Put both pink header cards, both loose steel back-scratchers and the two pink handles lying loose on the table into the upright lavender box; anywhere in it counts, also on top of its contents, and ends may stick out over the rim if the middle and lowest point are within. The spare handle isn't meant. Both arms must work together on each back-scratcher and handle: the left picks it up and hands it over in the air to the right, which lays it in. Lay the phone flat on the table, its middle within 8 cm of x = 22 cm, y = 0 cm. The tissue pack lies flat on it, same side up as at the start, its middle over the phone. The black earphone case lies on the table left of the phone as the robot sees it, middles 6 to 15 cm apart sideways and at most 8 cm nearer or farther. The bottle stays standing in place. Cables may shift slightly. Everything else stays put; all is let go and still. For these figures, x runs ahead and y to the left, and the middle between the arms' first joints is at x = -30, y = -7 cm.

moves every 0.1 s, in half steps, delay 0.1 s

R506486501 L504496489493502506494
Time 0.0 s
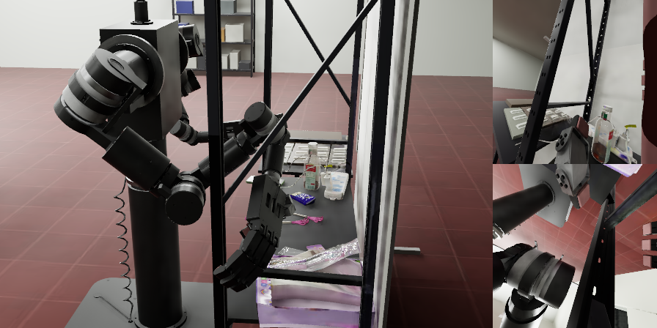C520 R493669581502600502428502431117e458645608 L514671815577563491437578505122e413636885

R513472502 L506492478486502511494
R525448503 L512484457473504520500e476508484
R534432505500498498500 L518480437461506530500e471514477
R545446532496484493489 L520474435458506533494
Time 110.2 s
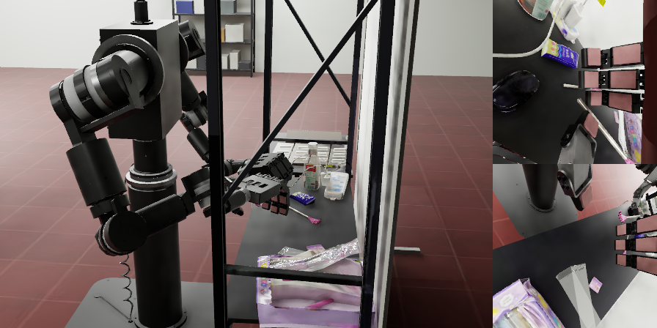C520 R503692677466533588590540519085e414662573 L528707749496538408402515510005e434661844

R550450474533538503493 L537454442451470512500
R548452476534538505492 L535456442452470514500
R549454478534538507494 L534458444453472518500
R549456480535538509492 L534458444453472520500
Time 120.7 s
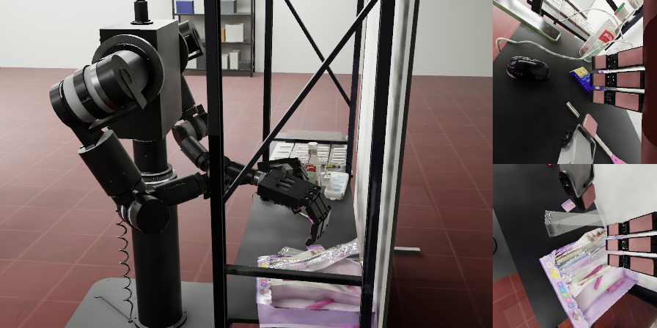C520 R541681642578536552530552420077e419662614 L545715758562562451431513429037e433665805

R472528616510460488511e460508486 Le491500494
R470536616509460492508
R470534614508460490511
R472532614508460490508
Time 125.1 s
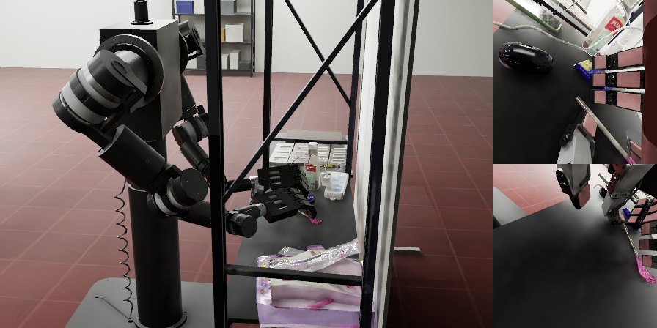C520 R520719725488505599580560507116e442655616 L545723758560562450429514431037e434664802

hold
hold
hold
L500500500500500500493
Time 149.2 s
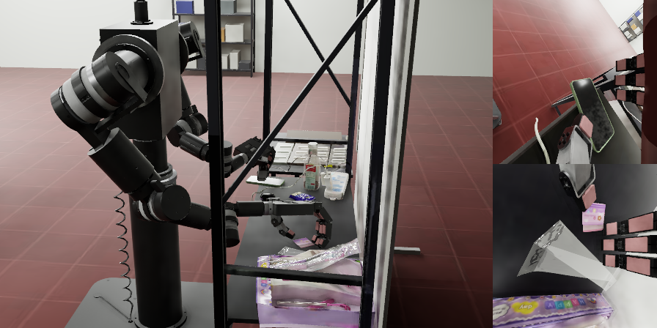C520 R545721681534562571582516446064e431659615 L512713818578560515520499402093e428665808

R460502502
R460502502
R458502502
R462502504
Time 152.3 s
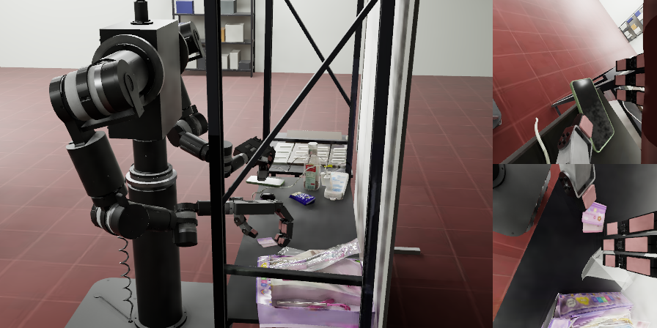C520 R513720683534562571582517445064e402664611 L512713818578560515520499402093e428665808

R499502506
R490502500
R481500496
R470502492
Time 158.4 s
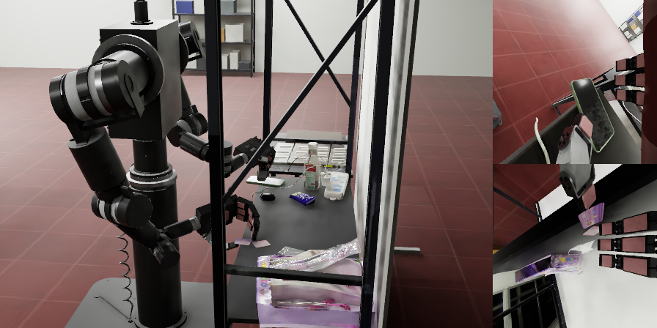C520 R496725687560574530580442483053e401662622 L512713818578560515520499402093e428665808

hold
hold
hold
hold
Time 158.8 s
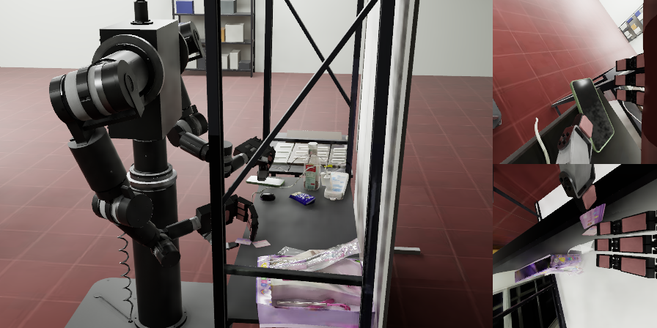C520 R496725687560574530580442483050e401662622 L512713818578560515520499402093e428665808

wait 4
R500498502503500504500
R502496502506500507500
R502496500506502509500
R502494502508500511500
R502494502513500512495
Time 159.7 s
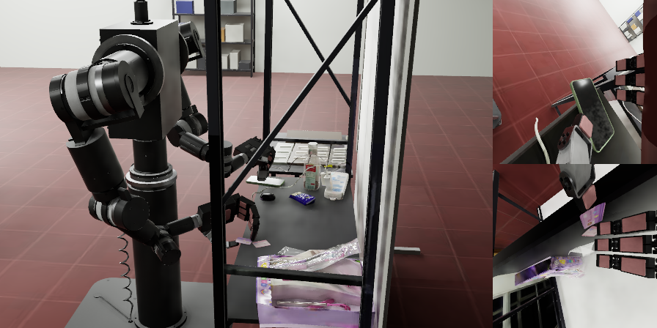C520 R496725687556576533583447481050e399662619 L512713818578560515520499402093e428665808

R502494500513500514495
R502494500516500517500
R504494499520502518500
R504494499520502518496
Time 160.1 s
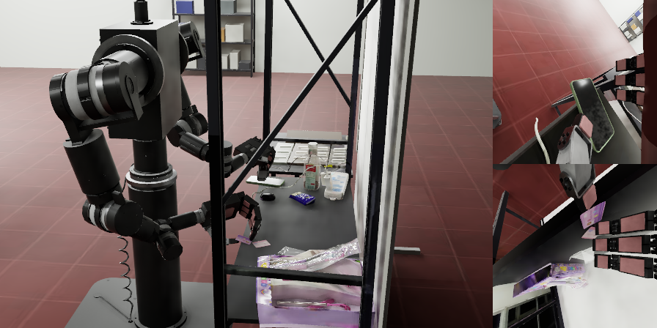C520 R497724687547578541588460475044e396663614 L512713818578560515520499402093e428665808

R504496499518500519500
R502498498510500510500
Re490498502
Re491498506
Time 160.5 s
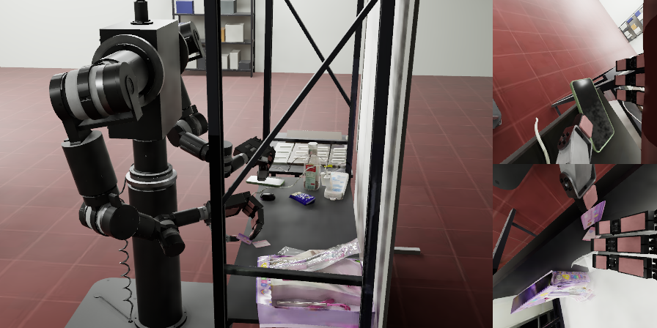C520 R498723687540578549591471471040e395664610 L512713818578560515520499402093e428665808

hold
hold
hold
hold
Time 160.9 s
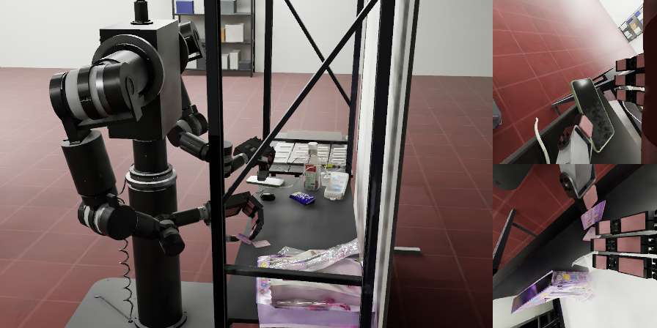C520 R498723687540578549591471471040e394664611 L512713818578560515520499402093e428665808

hold
hold
R502498502503500504500
R506498501508502509500
R510496498511502512500
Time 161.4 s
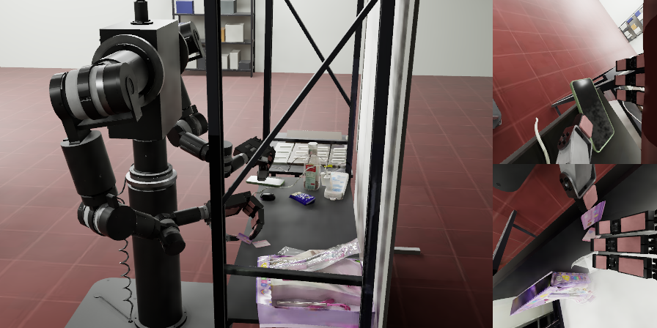C520 R498723687538578550592474471040e394664610 L512713818578560515520499402093e428665808

R510496498513502514500
R510498498515504513500
R510498498515506511500
R510498498515506511500
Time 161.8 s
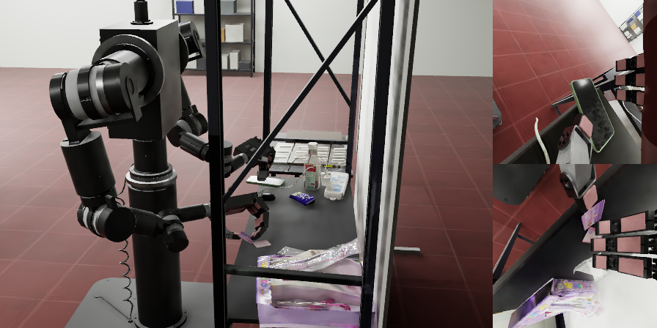C520 R500722687532575557593486466040e394664609 L512713818578560515520499402093e428665808

R508500498513504512500
R506500499510504508500
R505500497509504504500
R502502500
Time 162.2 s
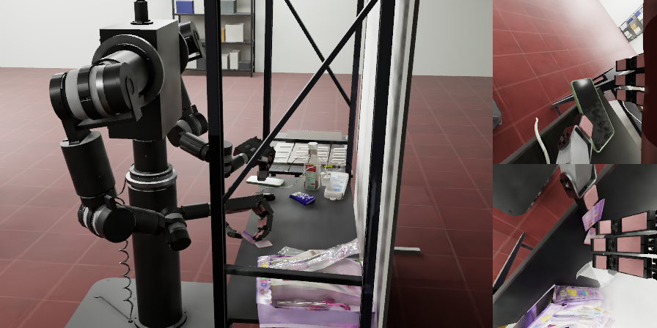C520 R501722687529572563592496462040e394664609 L512713818578560515520499402093e428665808

hold
hold
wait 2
R500498500500500498508
R502496500500500498508
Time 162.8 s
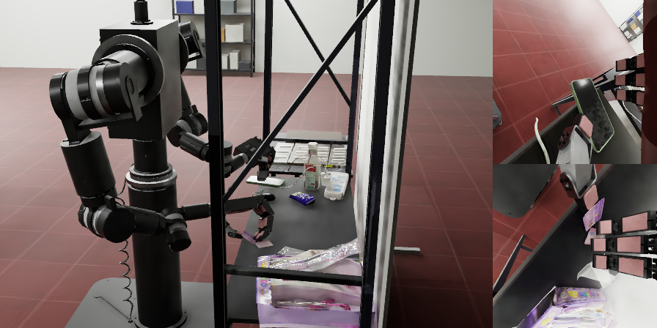C520 R502722687529571564592496462043e394664609 L512713818578560515520499402093e428665808

R504490501497500495506
R506484501496500489500
R508482498497500484500
R510482498497500484500
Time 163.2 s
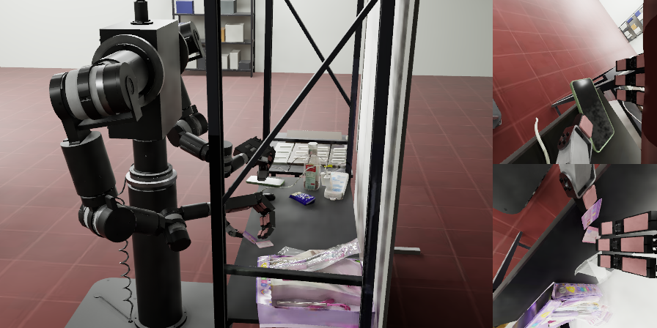C520 R503720687534571562592490462052e395664609 L512713818578560515520499402093e428665808

R512484498495500485500
R512484498495500485500
R510486498495500487500
R510488498498500488500
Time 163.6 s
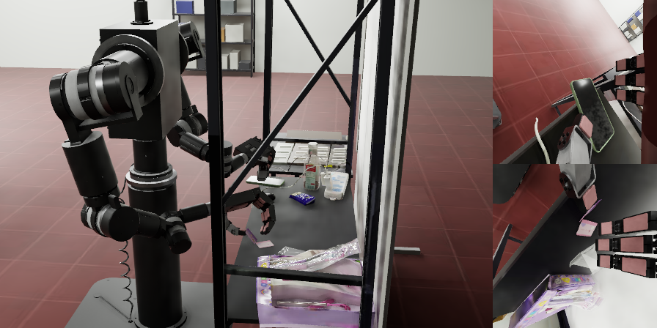C520 R505717686541569560590479462051e396664609 L512713818578560515520499402093e428665808

R506494499499500494500
hold
hold
hold
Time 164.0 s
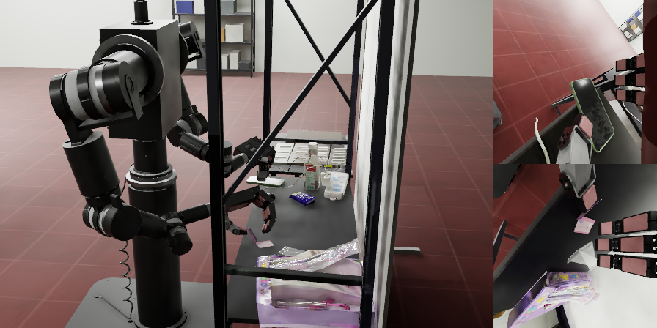C520 R506716686544568559589475462051e398664609 L512713818578560515520499402093e428665808

R504500499500500498496
R507504496499500496500
R509508496499500496493
R509508496500500498492
R507508496500500498493
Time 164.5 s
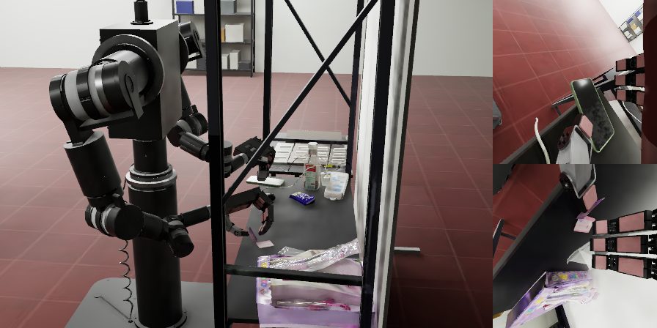C520 R507717685545567559589473462039e399664610 L512713818578560515520499402093e428665808

R507510496500500500491
R504506499
hold
hold
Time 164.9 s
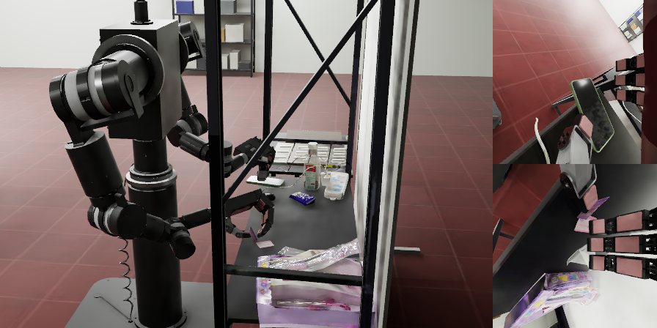C520 R509718685545567559589473462030e401664610 L512713818578560515520499402093e428665808

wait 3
R501500504
R504500509
R506498509500498498491
R506498507500498498491
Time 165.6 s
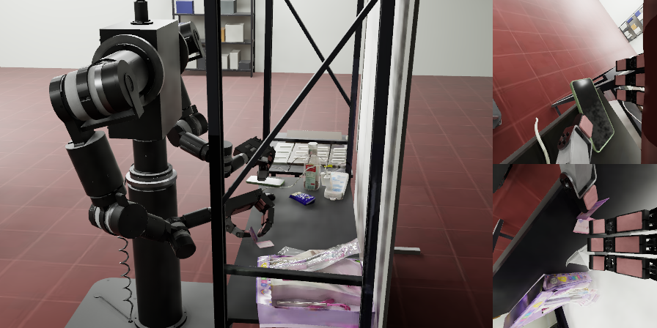C520 R509718686545567559589473463025e401664611 L512713818578560515520499402093e428665808

R505498503500500500492
R502496502500500500490
R502496500
R500498500
